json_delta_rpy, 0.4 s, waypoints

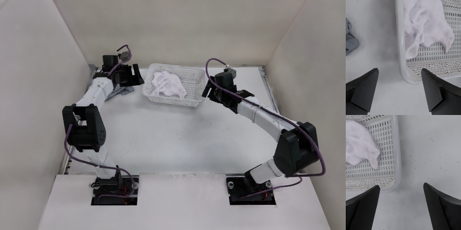R 407 -147 161, 77 6 -63, -19 -93 -32, 70. L 492 234 162, 68 -38 -63, -18 -92 35, 70. Camera -113 43 857, 50 0 -87, 0 -100 0

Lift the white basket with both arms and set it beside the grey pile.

{"right": {"position": {"x": 1.6, "y": 0.6, "z": 4.7}, "rotation": {"roll": 0.3, "pitch": -0.6, "yaw": 0.0}}, "left": {"position": {"x": 0.4, "y": 1.6, "z": 2.2}, "rotation": {"roll": 0.7, "pitch": -0.4, "yaw": 0.1}}}
